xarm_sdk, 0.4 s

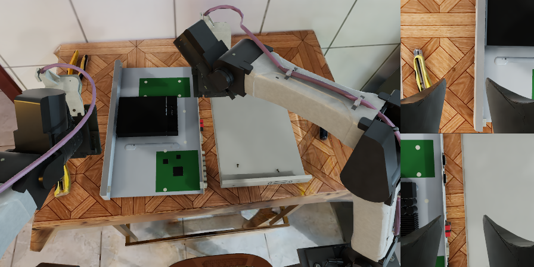R 421 -29 145, 69 -9 -72, -6 -100 7, 50. L 303 273 146, 75 -1 -66, -2 -100 -1, 50. Camera -15 72 704, 48 -9 -87, -10 -99 4
right.set_servo_cartesian([420.6, -28.9, 144.9, 174.5, -43.6, 0.1])
right.set_gripper_position(490)
left.set_servo_cartesian([303.1, 273.5, 145.7, -179.4, -48.7, -1.3])
left.set_gripper_position(485)

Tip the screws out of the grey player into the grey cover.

right.set_servo_cartesian([418.5, -17.5, 150.6, 178.8, -42.8, -0.8])
right.set_gripper_position(488)
left.set_servo_cartesian([302.3, 273.2, 157.6, -180.1, -50.5, -1.2])
left.set_gripper_position(488)
